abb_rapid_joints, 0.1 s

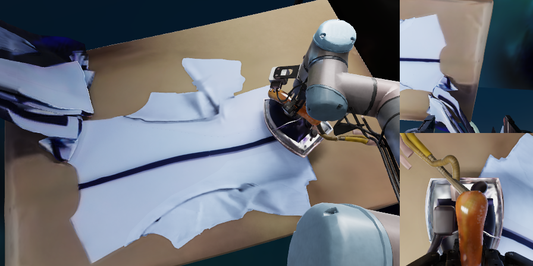R joints 62 -82 113 -120 -90 -52, 496 -418 122, -1 0 -100, -42 91 1, 26. L joints 73 -126 111 -103 -81 -16, 376 374 426, 49 1 -87, -4 100 -1, 88. Camera 155 -39 955, 38 -11 -92, -28 -96 0
T_ROB_R: MoveAbsJ [62.3,-82.5,112.8,-119.6,-90.4,-52.0], vmax, fine, tool0;
T_ROB_R: g_MoveTo 26.3;
T_ROB_L: MoveAbsJ [73.1,-126.1,111.0,-102.5,-81.1,-16.3], vmax, fine, tool0;
T_ROB_L: g_MoveTo 87.6;

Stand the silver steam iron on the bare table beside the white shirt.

T_ROB_R: MoveAbsJ [59.9,-81.6,111.9,-119.3,-90.5,-54.5], vmax, fine, tool0;
T_ROB_R: g_MoveTo 0.1;
